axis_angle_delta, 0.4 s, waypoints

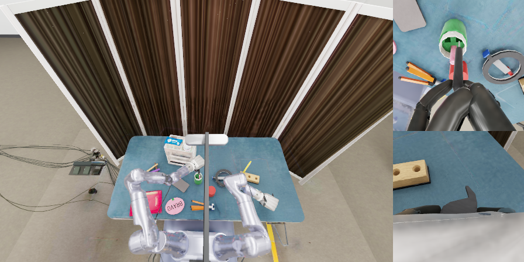R 290 -463 127, 60 -35 -72, -47 -88 3, 48, tips -16 92 121, -32 127 144, -31 74 86, -43 74 67, -58 71 57. L 454 14 194, -20 -18 -96, 67 -74 0, 11, tips 17 98 110, 43 106 137, 34 77 77, 47 83 63, 62 81 51. Camera -63 18 1289, 62 2 -79, 3 -100 0

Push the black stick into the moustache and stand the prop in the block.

right position: 0.0 0.0 0.0; gripper: 0.0; thumb: 0.0 0.0 0.0; index: 0.0 0.0 0.0
left position: 0.2 0.1 2.8; rotation: 0.35 -0.94 0.06 0.5; gripper: 0.0; index: 0.0 0.0 0.0
